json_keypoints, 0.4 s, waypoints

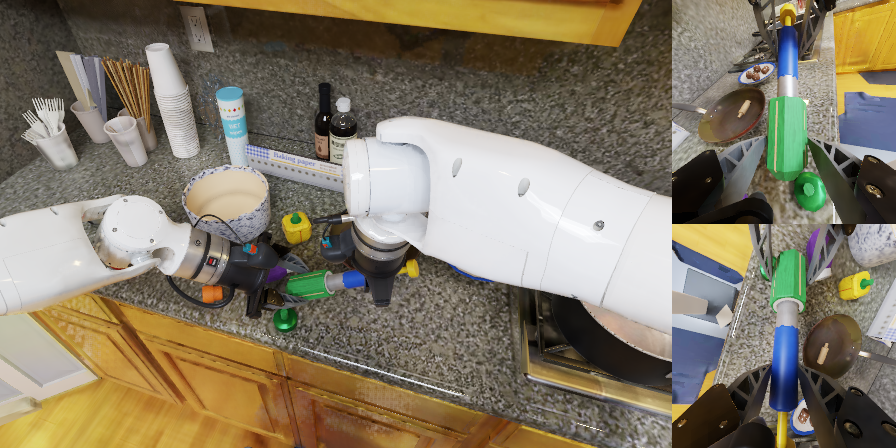R 470 8 150, 29 6 -96, 93 23 29, 27. L 461 126 94, 27 -74 -61, -96 -16 -22, 49. Camera 87 -15 668, 68 15 -72, 21 -98 0
{"right": {"points": [435.5, 1.1, 265.0, 448.1, 2.5, 143.3, 491.9, 13.3, 157.1]}, "left": {"points": [429.3, 215.5, 168.0, 427.9, 120.9, 86.5, 494.6, 131.9, 102.0]}}

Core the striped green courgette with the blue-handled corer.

{"right": {"points": [438.2, -43.7, 288.1, 463.5, -39.3, 170.4, 482.1, -34.8, 176.3]}, "left": {"points": [429.5, 215.8, 168.0, 448.5, 124.6, 91.1, 474.9, 129.0, 97.3]}}
